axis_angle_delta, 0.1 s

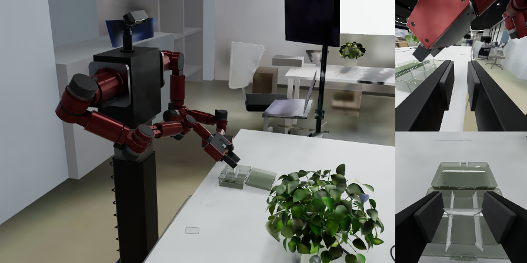R 513 -5 92, 77 3 -64, 4 -100 -1, 47. L 386 99 96, 18 -98 0, -98 -18 2, 16. Camera 946 -1676 866, -32 88 -34, 94 34 0

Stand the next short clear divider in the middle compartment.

right position: 0.0 -0.2 -0.5; rotation: 0.81 0.59 0.00 0.2; gripper: 4.6
left position: 0.0 0.0 0.0; rotation: -0.39 0.92 -0.03 0.1; gripper: 1.6
